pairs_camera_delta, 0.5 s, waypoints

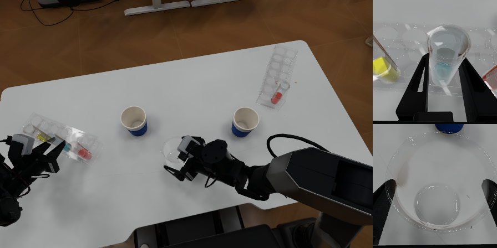R -27 85 659, -76 -19 63, 50 -78 37, 94. L -377 56 660, 28 -60 75, 95 28 -13, 29. Camera 702, 0 -43 -90

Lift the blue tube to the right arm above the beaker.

R: position x=+30 y=-2 z=-43 rotation rx=-0.3 ry=+0.7 rz=-0.3 grip=-3 | L: position x=+0 y=-8 z=-12 rotation rx=+0.0 ry=+0.0 rz=+0.0 grip=-29
